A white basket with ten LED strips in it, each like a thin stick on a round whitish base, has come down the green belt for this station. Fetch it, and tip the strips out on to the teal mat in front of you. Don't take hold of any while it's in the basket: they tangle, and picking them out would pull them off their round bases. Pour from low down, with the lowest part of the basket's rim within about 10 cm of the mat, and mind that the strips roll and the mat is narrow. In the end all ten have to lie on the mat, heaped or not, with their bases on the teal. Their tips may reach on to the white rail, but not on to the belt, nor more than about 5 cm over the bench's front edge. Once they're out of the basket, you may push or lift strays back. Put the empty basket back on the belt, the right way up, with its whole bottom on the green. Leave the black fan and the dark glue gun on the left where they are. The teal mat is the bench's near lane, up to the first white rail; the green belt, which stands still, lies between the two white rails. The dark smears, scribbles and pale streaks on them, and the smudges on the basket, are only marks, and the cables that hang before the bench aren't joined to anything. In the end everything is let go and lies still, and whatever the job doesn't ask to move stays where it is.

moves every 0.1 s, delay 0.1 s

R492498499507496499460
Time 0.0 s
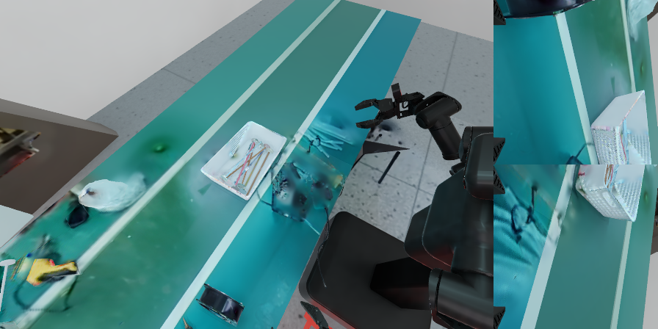C559 R629700437420558518521500598108e720683353 L528703238454556569582499557108e638685203

R485496499514492499460
R475496496517489498460
R471497495517490497460
R465495494516490497473
R464494493515490498483
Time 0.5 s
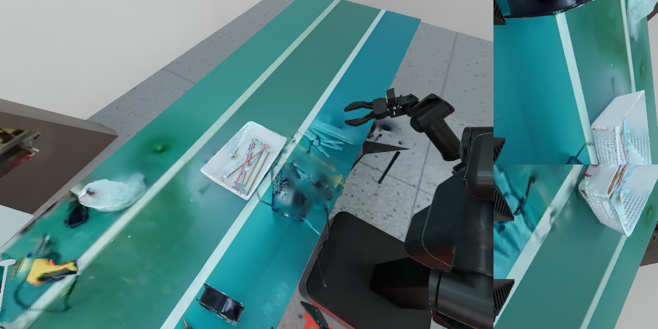C559 R619697437420555521507474596058e721682354 L528703238454556569582499557108e638685203

R473495495511493499492
R474497496510494498500
R468495497513493498500
R471495496511493499500
R471497495511494498500
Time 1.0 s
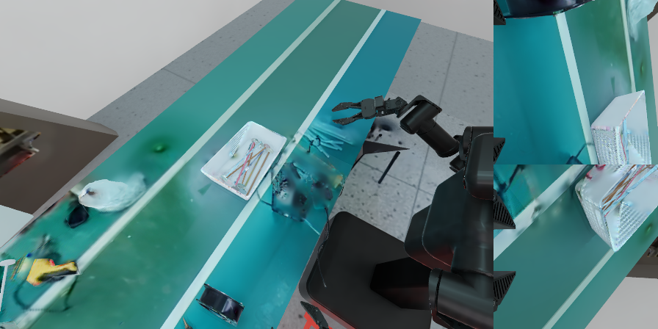C559 R604694435418553523494453588046e720680362 L528703238454556569582499557108e638685203

R467496497513493497500
R471495495511493498500
R472496497511494498500
R467497496513493498500
R471496495511493498500
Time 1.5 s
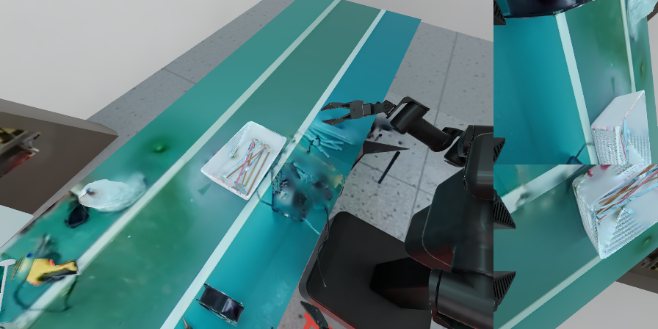C559 R589692434418551526484436575046e716678371 L528703238454556569582499557108e638685203

R471497496512494498500
R466497497514493498500
R472498495511494498500
R472498497511494497500
R467498497514493497500
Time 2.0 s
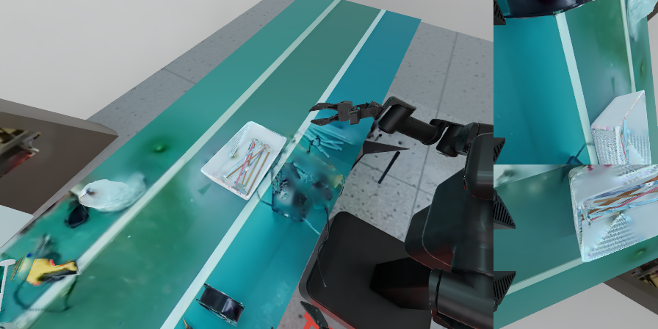C559 R575691432417549528474423557046e709676382 L528703238454556569582499557108e638685203

R473497497511495498500
R472499496512495498500
R467500497515493497500
R474500496511494497500
R475499498512495497500
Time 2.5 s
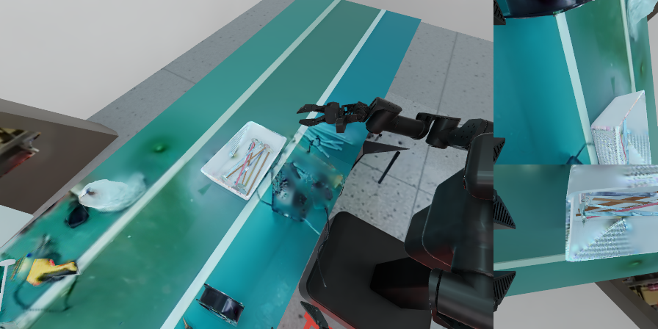C559 R560691431416546530465413535046e699674390 L528703238454556569582499557108e638685203

R470501498516494496500
R467503496518492496500
R469502497518492496500
R473504497518493495500
R474504497518493496500
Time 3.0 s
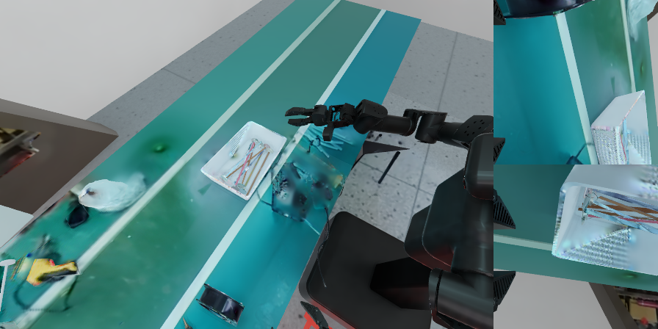C559 R546692430416543533456410504046e689672395 L528703238454556569582499557108e638685203

R478505497518492496500
R482505498518493495500
R486504499518494494500
R488504498517494495500
R493503499510496497500
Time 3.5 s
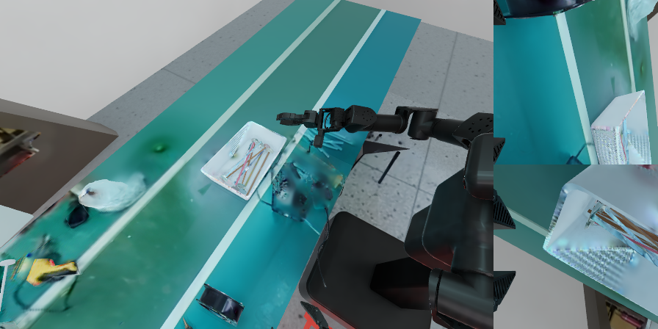C559 R537694429415539537450419470046e681670397 L528703238454556569582499557108e638685203

R495503500511496496500
R494502501516495495500
R496503500511496497500
R497503500510496497500
R497503501515496495500
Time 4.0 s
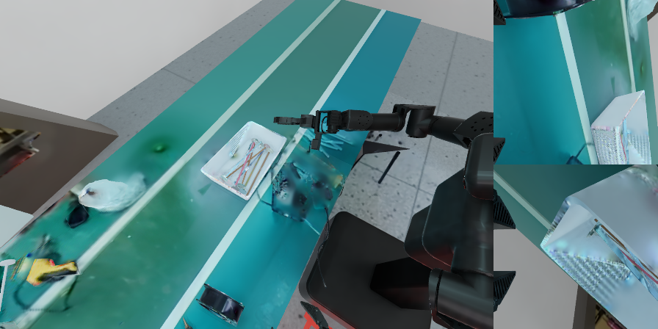C559 R535696428415536538448432449046e678668399 L528703238454556569582499557108e638685203

R497502500511497496500
R497502500511496496500
R498502502516495495500
R498502501519495494500
R498502500519495493500
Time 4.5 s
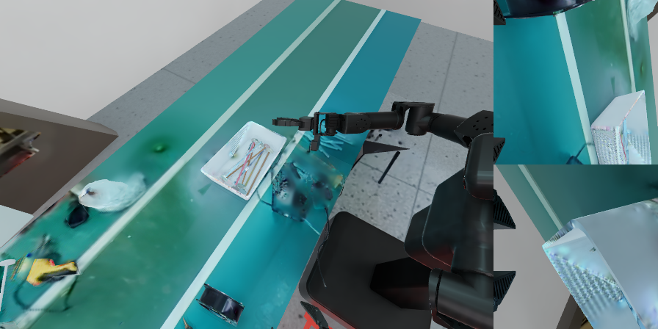C559 R533696428415533540448450431046e676666401 L528703238454556569582499557108e638685203

R498502500518495493500
R499501502518495494500
R500501501511498496500
R501501501503500498500
hold
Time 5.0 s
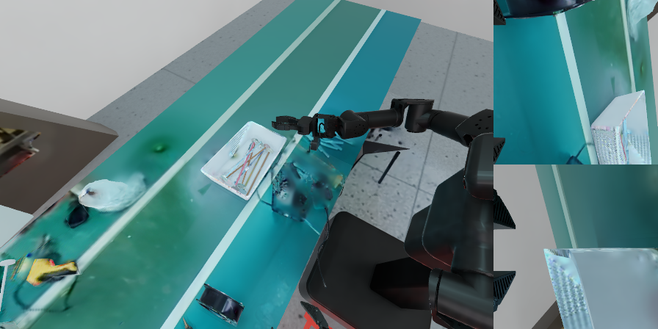C559 R533697428415530543449475417046e675663402 L528703238454556569582499557108e638685203

hold
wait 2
R494511499
R488522498
R491519497
R493517498
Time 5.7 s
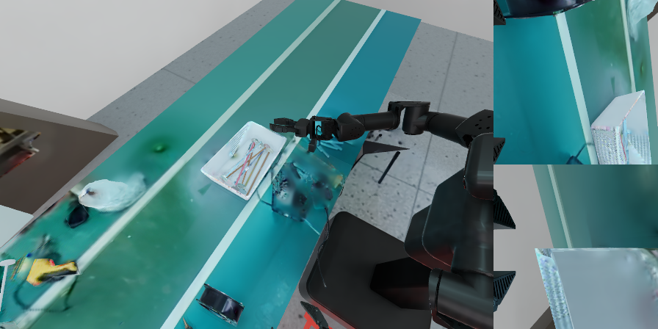C559 R530702428415530543449475417046e672665400 L528703238454556569582499557108e638685203

R493517499
R493520496
R496513497
R498511498
R498511498
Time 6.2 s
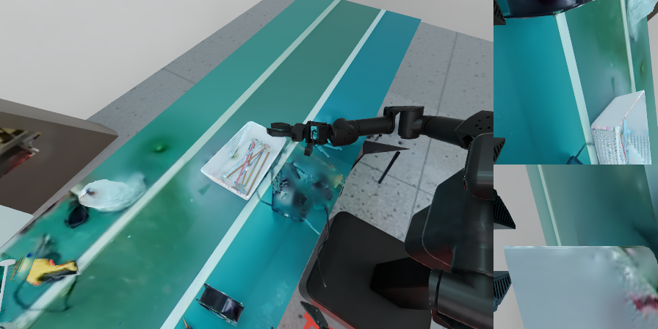C559 R527708427415530543449475417046e668668398 L528703238454556569582499557108e638685203

R498512497
R498510497
R499508498
R499508498
R499509498
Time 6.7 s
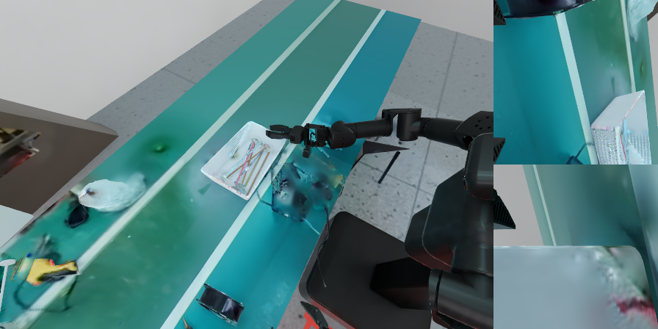C559 R526712427415530543449475417046e667670396 L528703238454556569582499557108e638685203

R499508497
R499507498
R499505498
R500503499
hold
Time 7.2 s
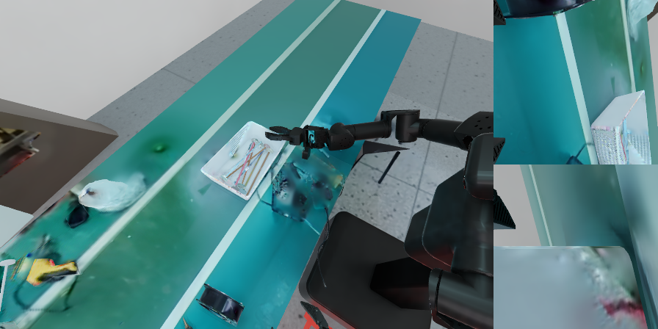C559 R526714427415530543449475417046e666671395 L528703238454556569582499557108e638685203

hold
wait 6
R500500499500499500460
R500500500500499500460
R501500501500500500463
R501500501500500500483
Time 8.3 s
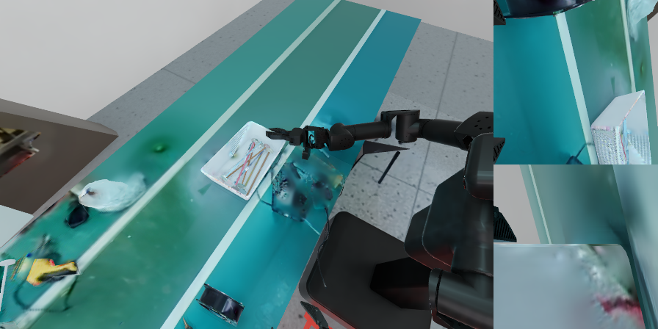C559 R526715426415530542450475417012e666671395 L528703238454556569582499557108e638685203

R500500500500500500493
R500500500500500500493
R500500500500500500493
R500492500
R500484500
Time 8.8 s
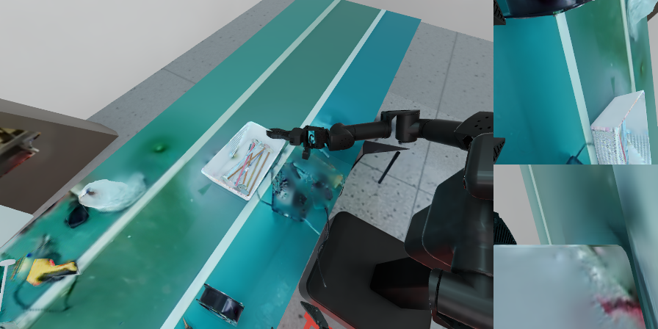C559 R526715426415530542450475417007e667671395 L528703238454556569582499557108e638685203

R504471497
R507462493
R510459488
R514461487
R508474492
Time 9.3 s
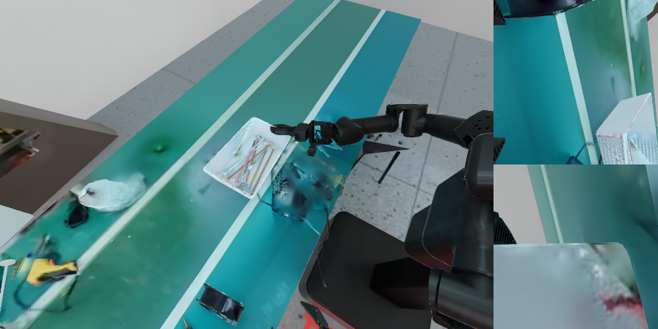C559 R531703423415532543449476417008e672667399 L528703238454556569582499557108e638685203

R501487497
R499495500
R498494500
R498493500
R498493500
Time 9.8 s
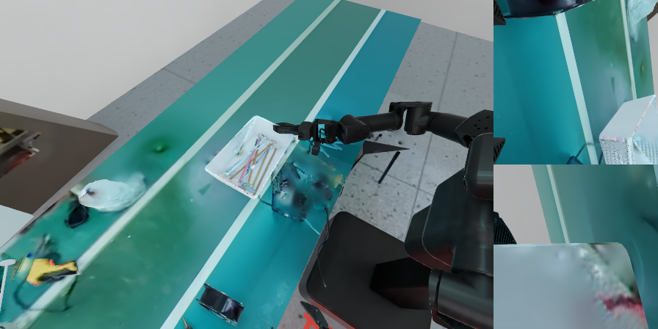C559 R533699422415531542450476417008e675665401 L528703238454556569582499557108e638685203

R498494500
R498496501
R499497500
R499498500
hold
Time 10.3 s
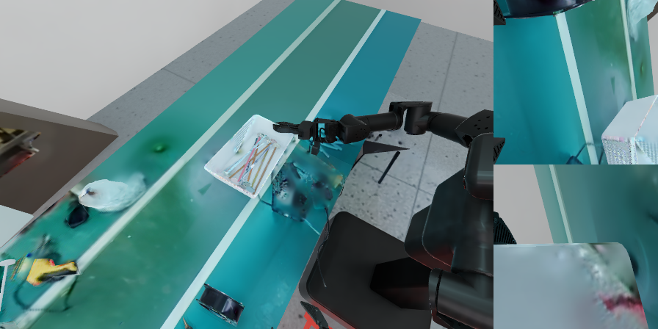C559 R532698422415530543450475417008e675665401 L528703238454556569582499557108e638685203

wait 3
R511498491497500496493
R523496481493500492493
R524494480493499493493
R525495481493499492493
R528497479493499489493
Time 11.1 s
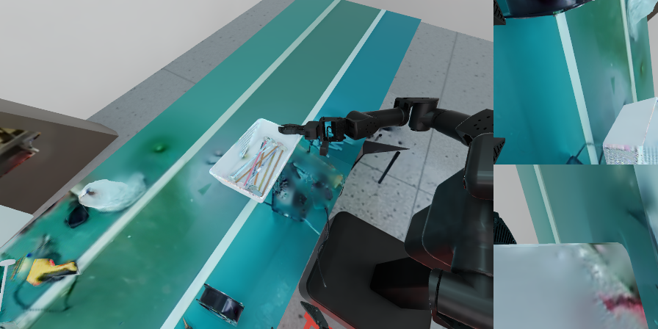C559 R540696415418542539447472420008e679662403 L528703238454556569582499557108e638685203

R522496483495498491493
R522495483495498491493
R527497481493500489493
R518496485495499492493
R518496485495499492493
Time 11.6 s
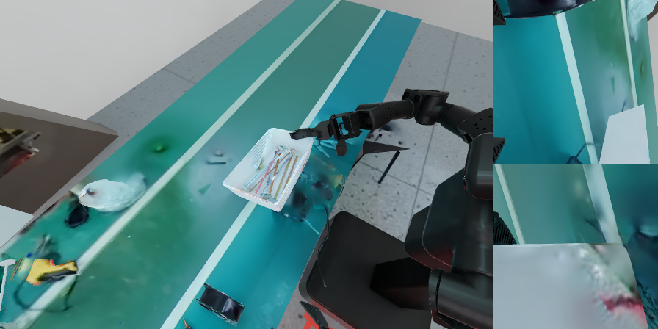C559 R552695405427560532443472423008e684656407 L528703238454556569582499557108e638685203

R525498483493499488493
R526498479491498486493
R523497483491499487493
R521498485492500487493
R520501485492499486493
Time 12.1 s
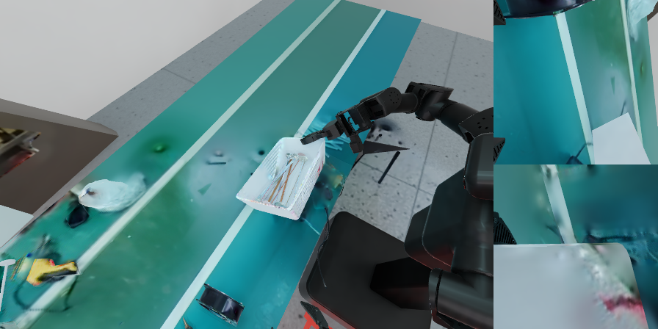C559 R564695396442579520438474426008e682652408 L528703238454556569582499557108e638685203

R518503484491499487493
R518505485491499487493
R519507486491499486493
R518507485491499486493
R516509486491499486493
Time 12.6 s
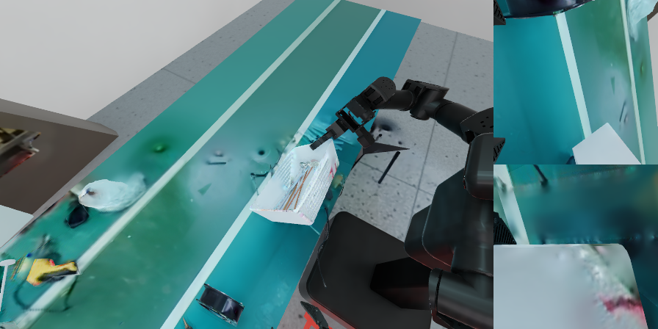C559 R574697388463593506432478430008e677651409 L528703238454556569582499557108e638685203

R515510487490499486493e486492503
R514512488490499485493e486489504
R514512492492499485493
R512513493492499486493
R511514491491499486493
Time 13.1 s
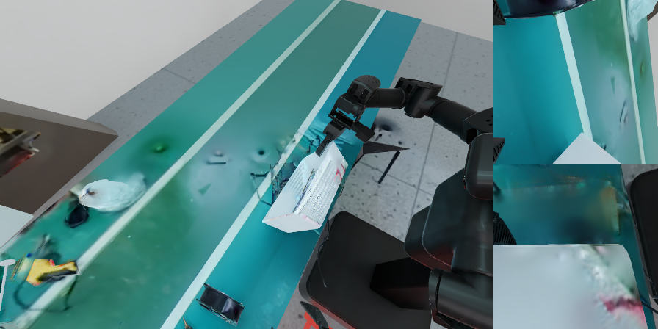C559 R581701382488599489428484433007e669649409 L528703238454556569582499557108e638685203

R507511495491500486493e479491500
R503507497491500487493e477487500
R500503502493500488493
R501504501493499489493
R501503499493499489493
